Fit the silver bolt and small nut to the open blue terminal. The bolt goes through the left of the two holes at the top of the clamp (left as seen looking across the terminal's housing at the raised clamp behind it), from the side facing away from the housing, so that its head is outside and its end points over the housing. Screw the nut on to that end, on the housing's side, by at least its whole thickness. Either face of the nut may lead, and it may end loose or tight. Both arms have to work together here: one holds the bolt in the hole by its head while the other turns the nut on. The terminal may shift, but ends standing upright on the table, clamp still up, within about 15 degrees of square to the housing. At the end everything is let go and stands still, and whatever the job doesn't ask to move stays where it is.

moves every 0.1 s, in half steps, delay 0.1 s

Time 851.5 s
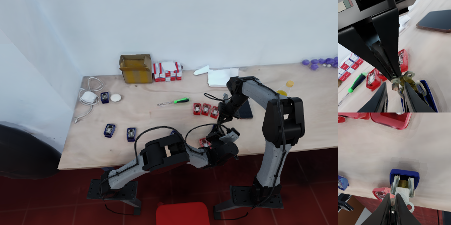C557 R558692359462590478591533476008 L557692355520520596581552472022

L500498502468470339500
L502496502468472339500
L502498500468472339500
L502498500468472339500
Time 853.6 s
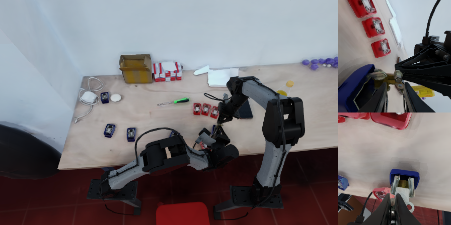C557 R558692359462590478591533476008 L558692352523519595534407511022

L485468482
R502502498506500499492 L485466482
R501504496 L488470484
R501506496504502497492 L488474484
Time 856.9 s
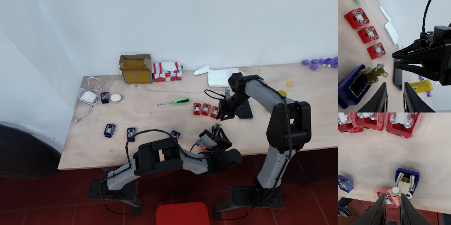C557 R558686362463592489592534479019 L555683346521519596545411508022

R507486519 L501484494505504520500
R506490515 L501486494504502516500
R507492517 L503486493504502514500
R509492517 L503486493506502511500
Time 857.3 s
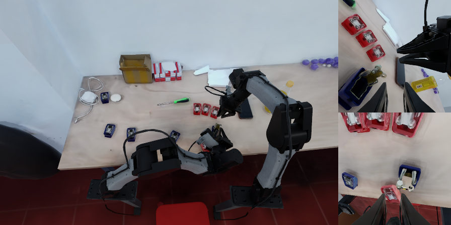C557 R558682363463592489592534479019 L555681345521520596554416505022

R509496517 L503486495505502507500
R508496515 L503484495503502508500
R506496515 L503482495503502508500
R506498515 L503484495503502506500
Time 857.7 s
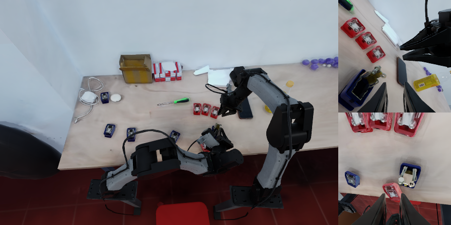C557 R558679363463592489592534479019 L555680345521519596558419504022

R506504515 L504488497
R508508513 L504494497
R508510513 L504494497
R508510513 L504494497
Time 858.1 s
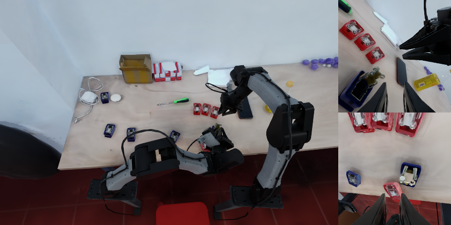C557 R558678364463592490592534479019 L555679344521519596560420503022

R508508513 L504496497
R505508509 L504494497
R503504506 L502496498
L502496500
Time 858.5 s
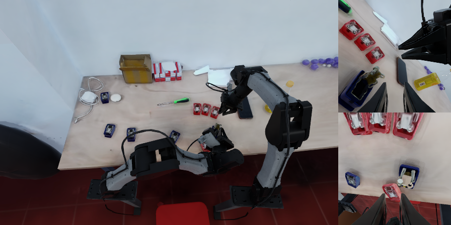C557 R559679365463592488592534478019 L555679344521519596561421502022

L502496500
L502496500
L502496500
L502496500
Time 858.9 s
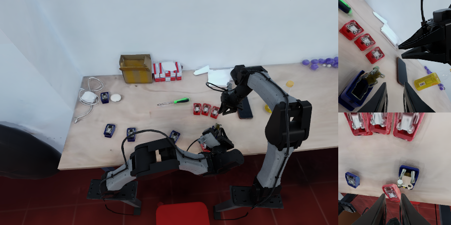C557 R559679365463592488592534479019 L555679344521519596561421502022

L502496502
L502496502
L502496502
L502496502
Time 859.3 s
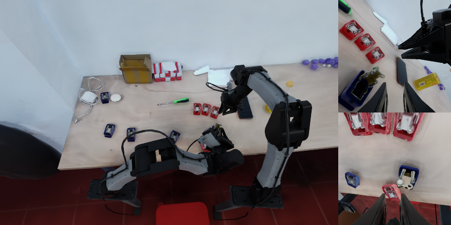C557 R559679365463592488592534479019 L555679344521519596561421502022

hold
hold
hold
hold
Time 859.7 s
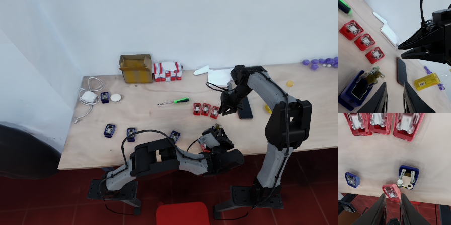C557 R559679365463592488592534479019 L555679344521519596561421502022

hold
hold
hold
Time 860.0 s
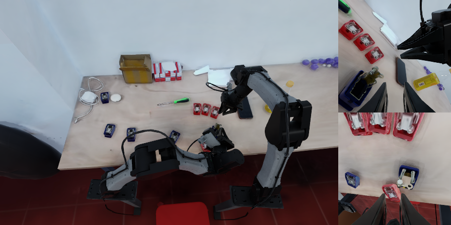C557 R559679365463592488592534479019 L555679344521519596560420502022

hold
hold
hold
hold
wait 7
done
